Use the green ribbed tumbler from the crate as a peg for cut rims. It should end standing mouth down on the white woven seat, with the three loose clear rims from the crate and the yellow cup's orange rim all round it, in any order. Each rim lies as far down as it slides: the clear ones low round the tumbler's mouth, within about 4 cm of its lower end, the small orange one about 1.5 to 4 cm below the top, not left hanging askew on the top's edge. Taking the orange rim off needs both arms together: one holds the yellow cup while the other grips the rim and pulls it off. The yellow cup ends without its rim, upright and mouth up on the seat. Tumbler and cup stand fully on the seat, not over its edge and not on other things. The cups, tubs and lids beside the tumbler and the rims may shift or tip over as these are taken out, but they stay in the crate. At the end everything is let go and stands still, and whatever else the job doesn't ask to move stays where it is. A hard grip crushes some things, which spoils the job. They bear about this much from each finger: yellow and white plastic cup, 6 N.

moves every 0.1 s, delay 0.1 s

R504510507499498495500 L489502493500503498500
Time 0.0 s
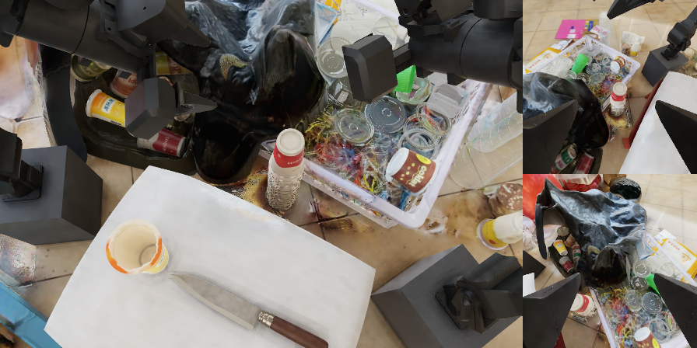C568 R537601333457564564583500556086 L484601324574566511511504401086

R508521514497496490500 L479503485499505496500
R515534523495494484500 L465508476499509495500
R518541528494492481500 L456509469498511493500
R520547532494491478500 L450510465498512492500
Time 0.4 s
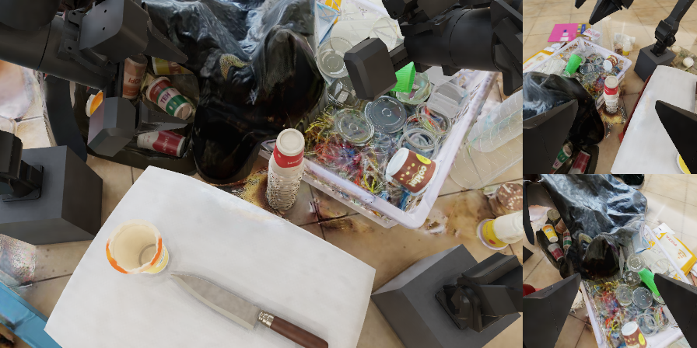C568 R542611339464573558579491561086 L474603317578562503502503400086

R521549534494491477500 L449510464498513491500
R522549534493491477500 L449510465498513491500
R523549535493491477500 L449511466497513492500
R522547535494490477500 L458512471497511494500
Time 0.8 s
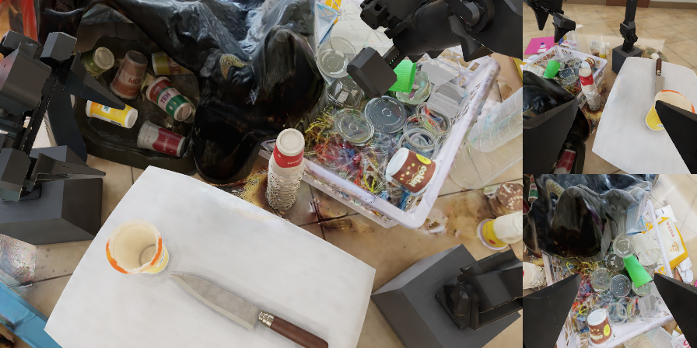C568 R552629352482587547564475572086 L455607302584552486483501401086

R523548534494490477500 L467512476497509494500
R522549534493491477500 L478513481497509494500
R523548534493491476500 L484518483497510496500
R523549533494491477500 L493526485498509494500
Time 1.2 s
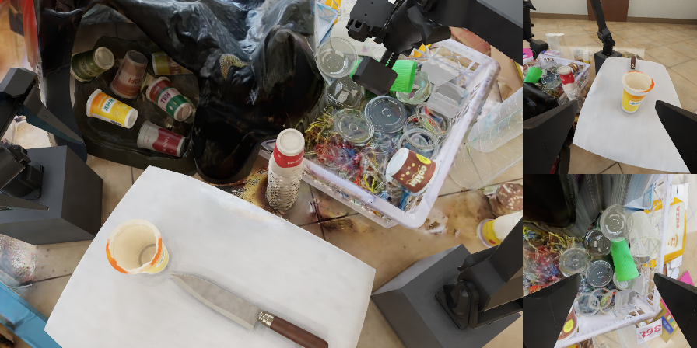C568 R561648366505593537544465583086 L442612293586543473470499405086

R523550531494491478500 L501533485499509492500
R520546526495493482500 L508534489499508493500
R518542520495494485500 L511530491500509494500
R513531514497496489500 L509522494499507495500
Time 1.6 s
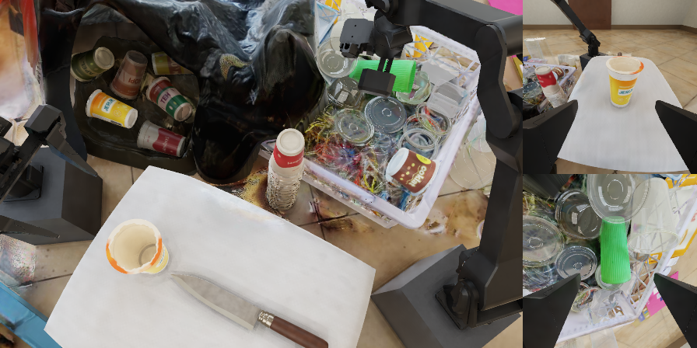C568 R570666377527591531523463590086 L444625287585535462459501409086

R509522510498497492500 L507518495500505496500
R504510505499498497500 L504509497
R501503502 L501502499
hold
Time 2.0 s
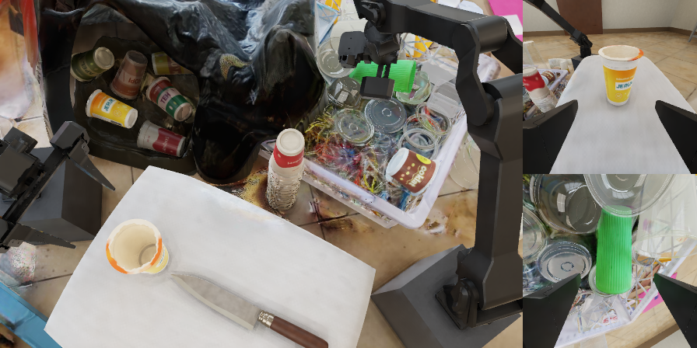C568 R573674380533590530516464592086 L446631286584532457453504412086

hold
hold
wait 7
R507509502500500499500
R515518503500500498500
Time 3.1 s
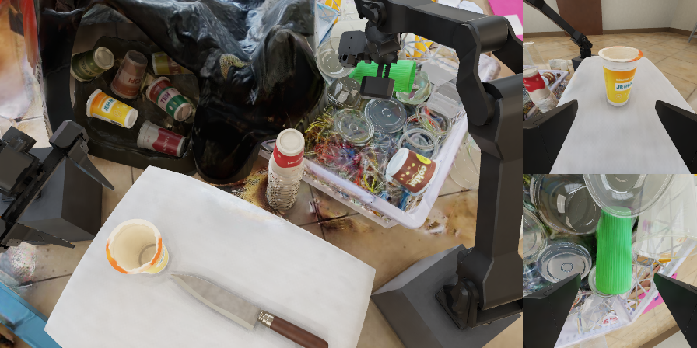C568 R573674381533590530516463592086 L446630286584531457453504412086

R518524505
R516525507500500498500
R511523508
R509522508
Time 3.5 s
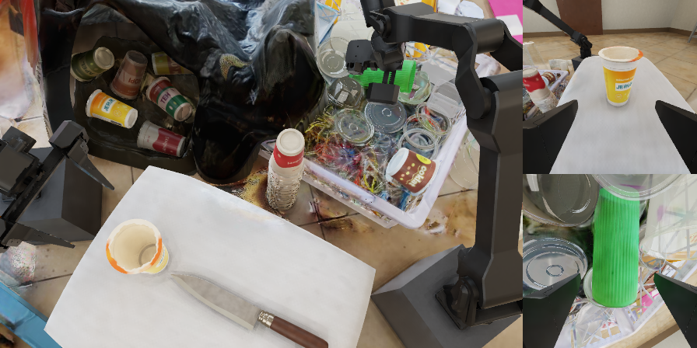C568 R579683383535589530515463592086 L446630286584531457453504412086

R509518507
R508516507
R505510504500501500477
R502504502500501500477
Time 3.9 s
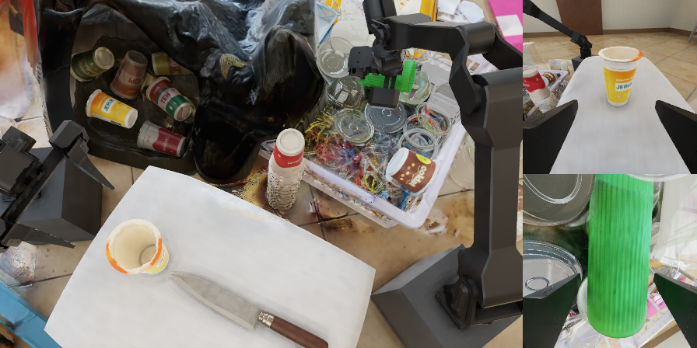C568 R582690385535589530515463592080 L446630286584531457453504412086

R500501500500500500490
hold
hold
hold
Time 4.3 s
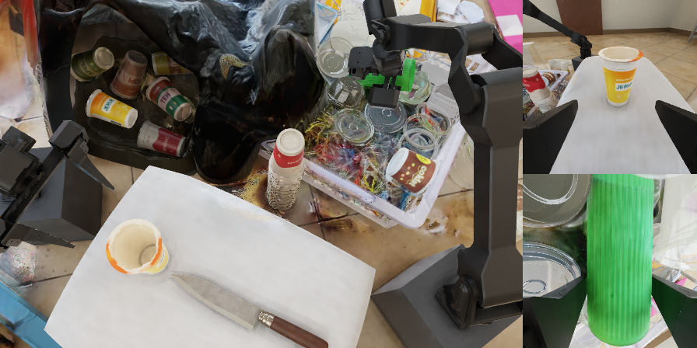C568 R583690385535589530515463592065 L446630286584531457453504412086

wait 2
R511496496
R522490492
R521476489
R513463489
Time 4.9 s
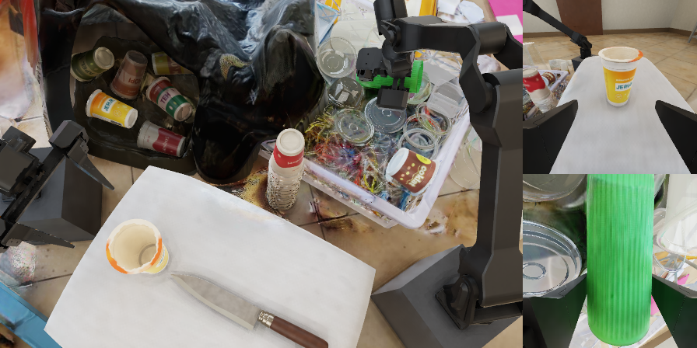C568 R588688383535589529515464592065 L446630286584531457453504412086

R503448487501500502500
R497440484502499504500
R483439482505499510500
R472443482508499515500
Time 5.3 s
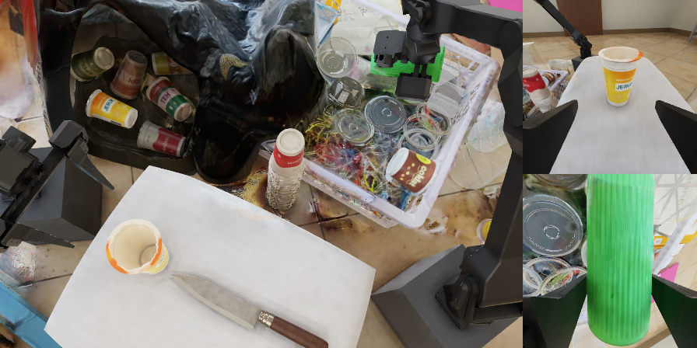C568 R589667378532590531517462591065 L446630286584531457453504412086

R463447481509498519500
R459450481510498521500
R458451480511498523500
R457451479510497523500
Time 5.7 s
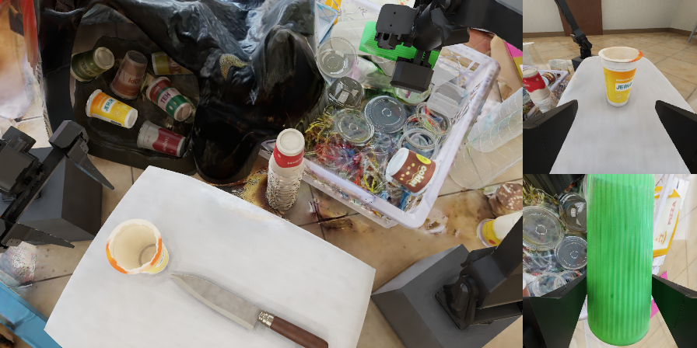C568 R575648370507590543526457586065 L446630286584531457453504412086

R456454475509496523500
R454457472508495524500
R454465465506494525500
R453468461505493525500
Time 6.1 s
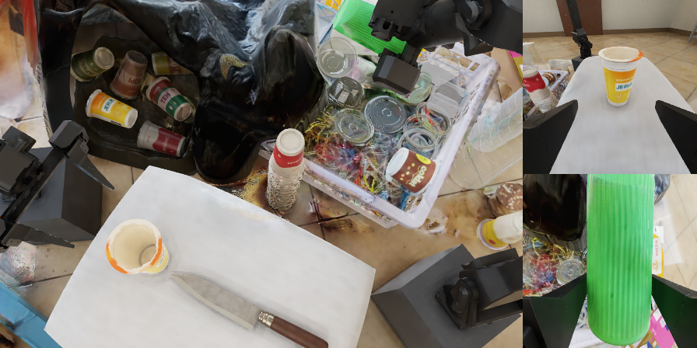C568 R557632360477582553536457583065 L446630286584531457453504412086

R454477456503492524500
R454482453501490523500
R456489449500488522500
R457492447499488522500
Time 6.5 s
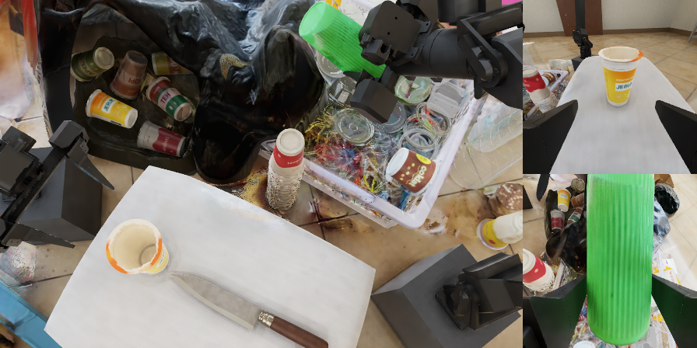C568 R538624343446567551540467586065 L446630286584531457453504412086

R458496446498488522500
R459497446498488521500
R460497446498488521500
R460496446498488521500
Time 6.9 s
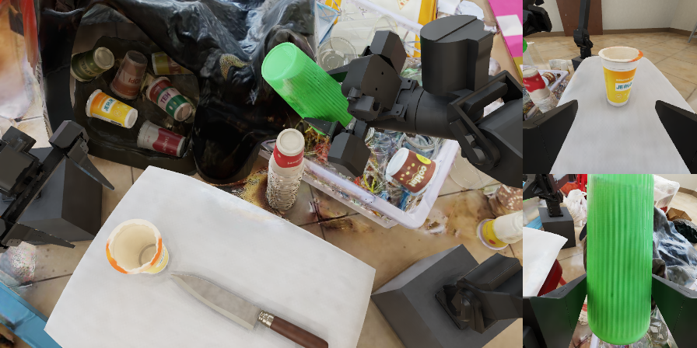C568 R521623322422549539534481592065 L446630286584531457453504412086

R463498447498487520500
R465499447497486519500
R470503448496486517500
R472504448496487515500
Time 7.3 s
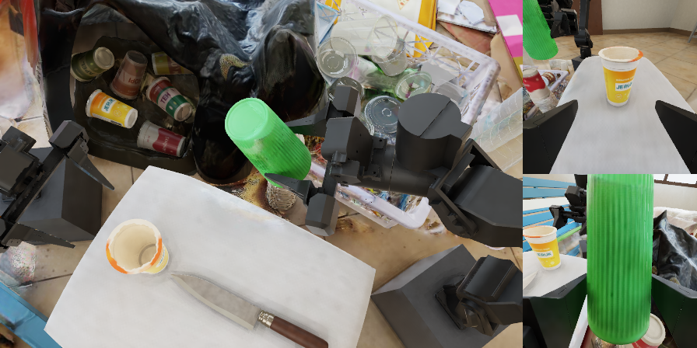C568 R506624301406526522520492598065 L446630286584531457453504412086

R480511452497488511500
R487517455497488508500
R493523470497491504500
R496525484498495502500
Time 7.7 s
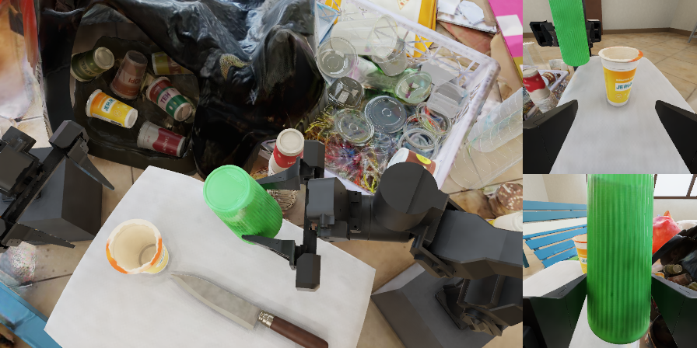C568 R498630283401514505505498600065 L446630286584531457453504412086

R498521494
R499517498
R500509500
R500503500
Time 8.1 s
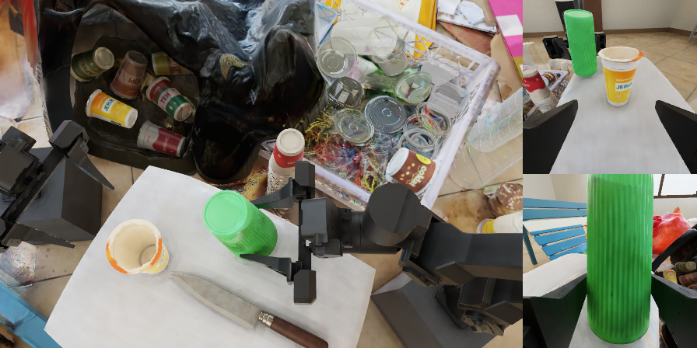C568 R497637280401512502502499600065 L446630286584531457453504412086

hold
hold
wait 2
R498500501
R497499500
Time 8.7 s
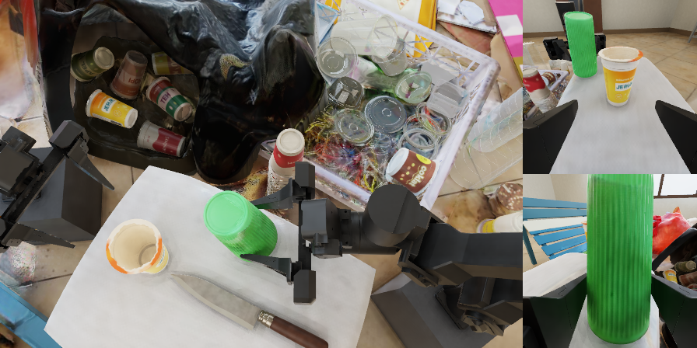C568 R497638280401512502502499600065 L446630286584531457453504412086

R495499500
R495498500
R495498500
R499500499
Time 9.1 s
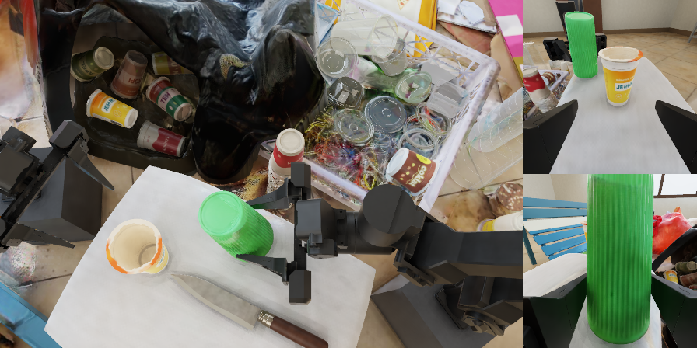C568 R495638280401512502502499600065 L446630286584531457453504412086

R502502500
R504502500
R504502500
R504502500
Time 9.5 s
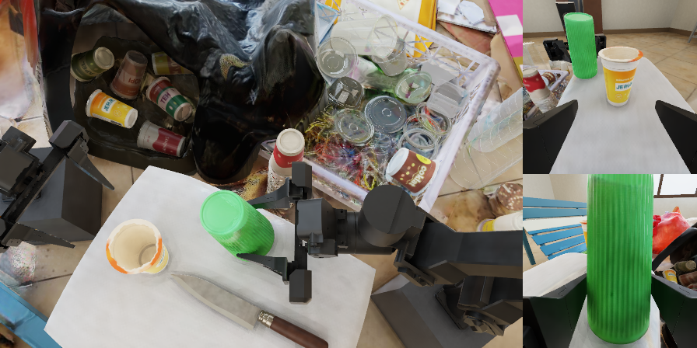C568 R496638280401513503502499600065 L446630286584531457453504412086

R504502499
R504502499
R503502500
R504503501
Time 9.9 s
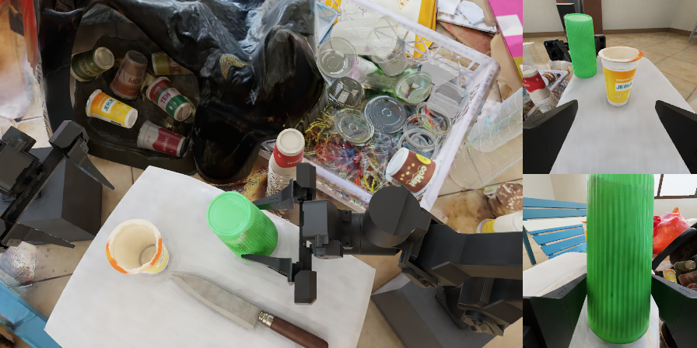C568 R497639280401512502502499600065 L446630286584531457453504412086

R504503500
R504504500
R504503499
R505504499
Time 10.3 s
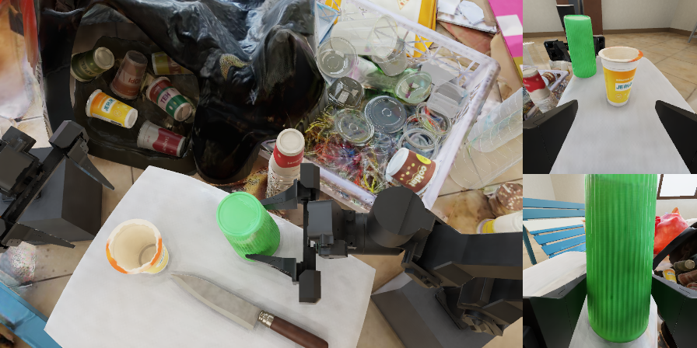C568 R499639280401511502502499600065 L446630286584531457453504412086

R504504500
R503503500
R502503500
R501505500
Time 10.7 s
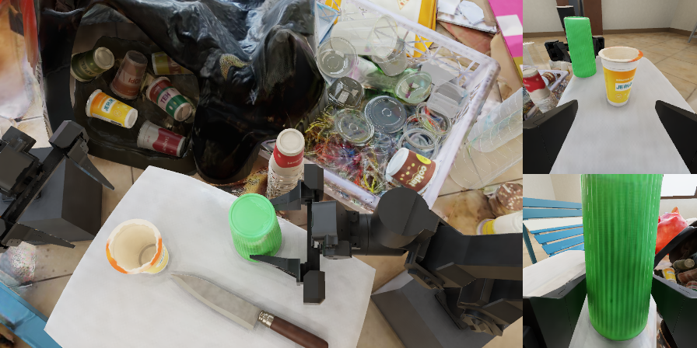C568 R500640280401511502502499600065 L446630286584531457453504412086

R501506500
R501507500
R500500500
R500500500500500500500
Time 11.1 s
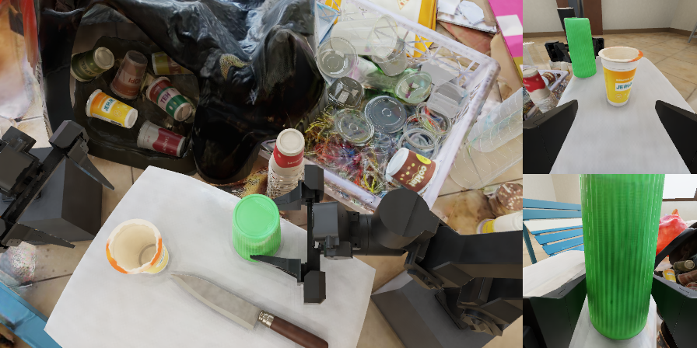C568 R500640280401510502502499600065 L446630286584531457453504412086

hold
hold
hold
hold
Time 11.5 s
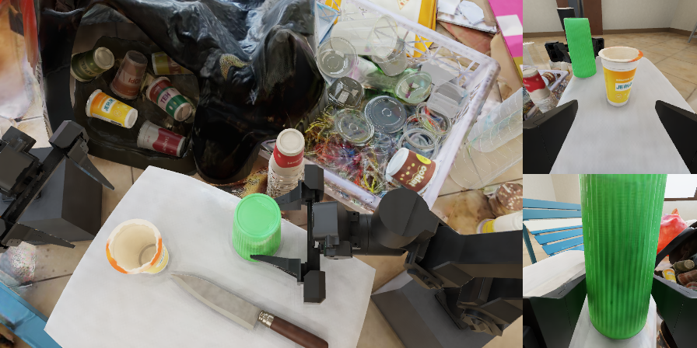C568 R500641280401510502502499600065 L446630286584531457453504412086

R500502500500500500507
R500502500500500500507
R500501500500500500519
R500498500500500500515
R501496500500500498507
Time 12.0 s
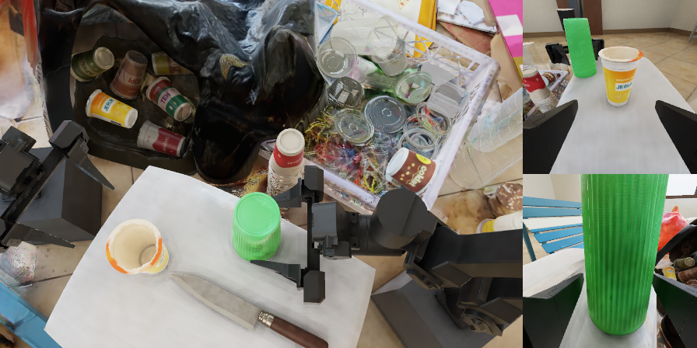C568 R500642280401511502502499600084 L446630286584531457453504412086

R501494500500500497500
R503491500500500495500
R504490500500500492500
R506488500500500491500
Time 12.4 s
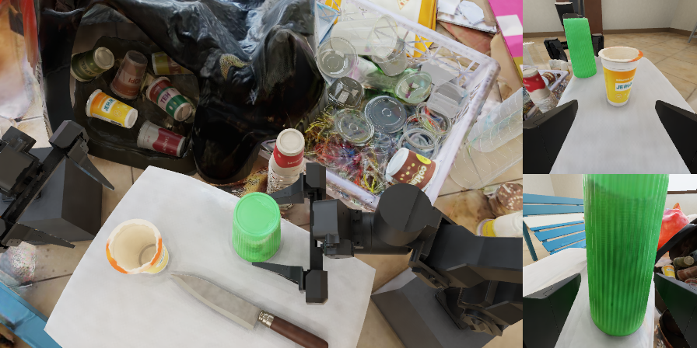C568 R502639280401517502502499600085 L446630286584531457453504412086

R508488500500501491500
R512486500499501490500
R515484500499501490500
R520483500499502489500
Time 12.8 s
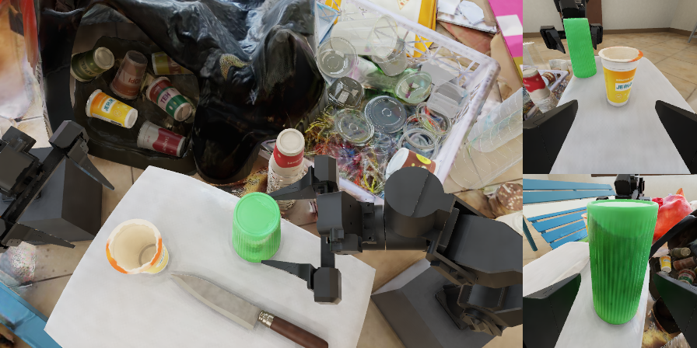C568 R506634280405530503503500600085 L446630286584531457453504412086

R522482499500502488500
R521483501500503488500
R520486504499503488500
R521493515496508488500
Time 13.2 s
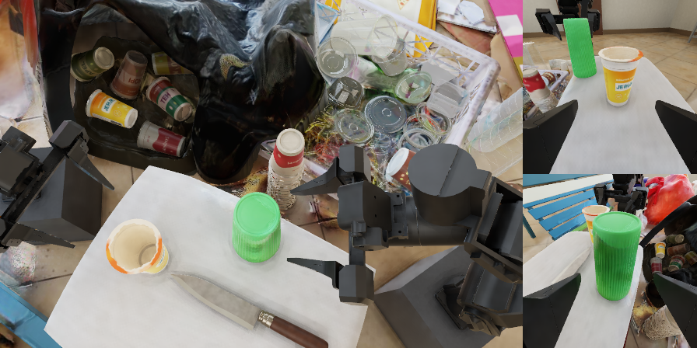C568 R515627280411546505506500600085 L446630286584531457453504412086

R523497523495512488500
R527504536493518486500
R530507545492521484500
R533510550492524483500
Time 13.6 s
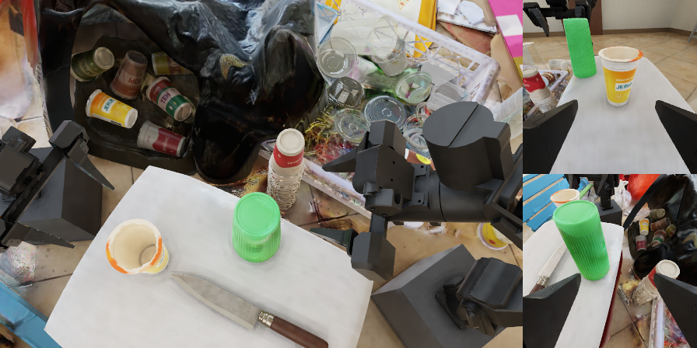C568 R525625290423562517525505597085 L446630286584531457453504412086

R534510551491525483500
R536513551490525484460
R538515551491525484460
R539521547490523486460
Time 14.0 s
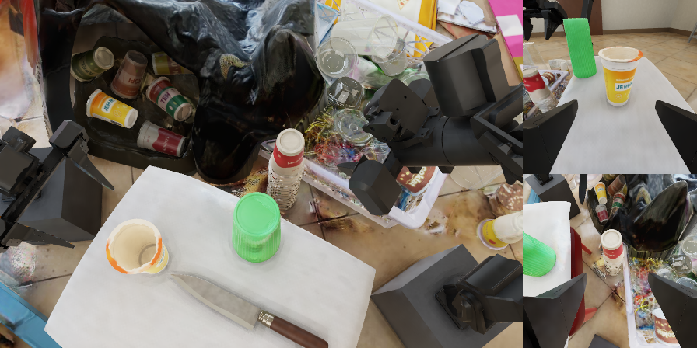C568 R539629309449581529557506582061 L446630286584531457453504412086

R540524546490523487476
R542528543490522489500
R542530540490521491500
R544533537490519492500
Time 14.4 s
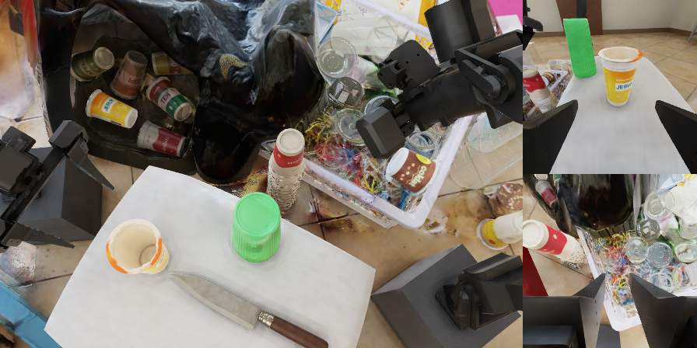C568 R554638326474592529580504560026 L446630286584531457453504412086

R542534535491518494500
R543536533491518495500
R543538531491518495500
R543537531491517496500
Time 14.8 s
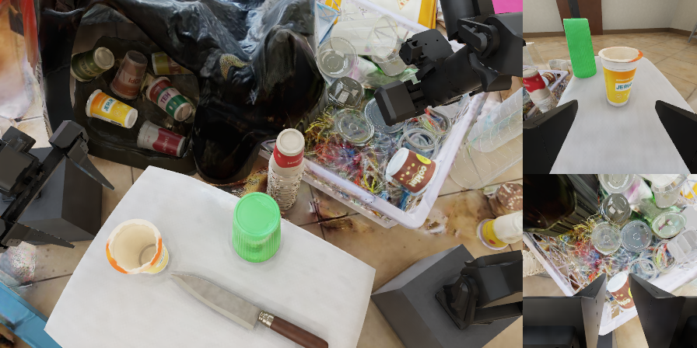C568 R570652339488597521593503538026 L446630286584531457453504412086

R542538530491516496500
R538539528493515496500
R532540526494513497500
R521541521496508498500
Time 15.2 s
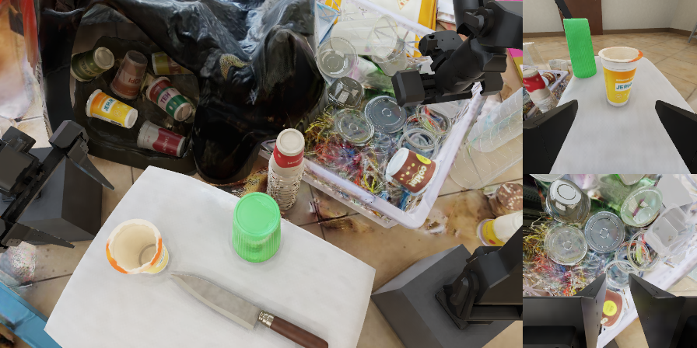C568 R584667350497599511599501517026 L446630286584531457453504412086

R511542516498504499500
R503535509
R501524507
R501512504
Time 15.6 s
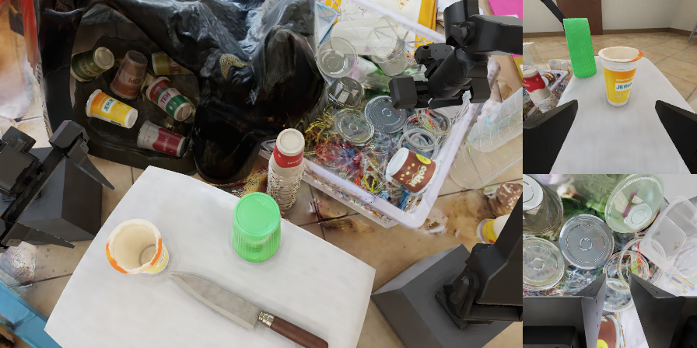C568 R588682355499600508599500511026 L446630286584531457453504412086

R501504502
hold
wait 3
R503508500
R507518499
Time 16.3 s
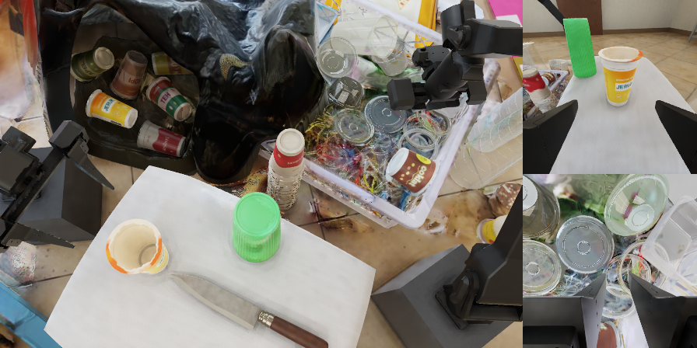C568 R588685356499600509599500511026 L446630286584531457453504412086

R506519499
R502515500
R499507501500500500475
R499503501500500500475
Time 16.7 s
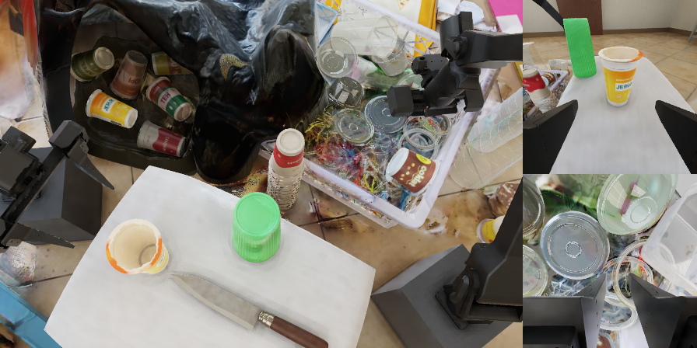C568 R590691355499600508599500511019 L446630286584531457453504412086

R500500501501500500489
hold
hold
hold
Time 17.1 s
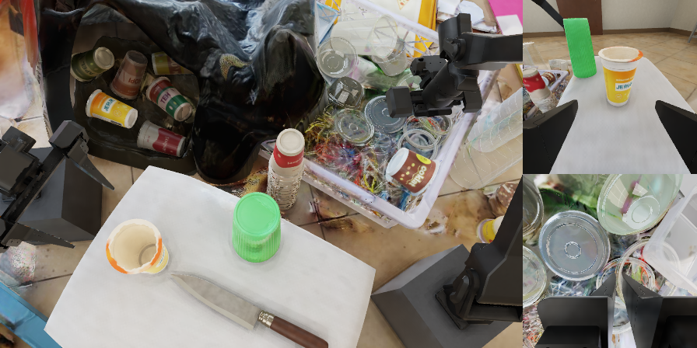C568 R590692355499600509599500511005 L446630286584531457453504412086

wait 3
R493496493
R486491486
R483487482
R483485483
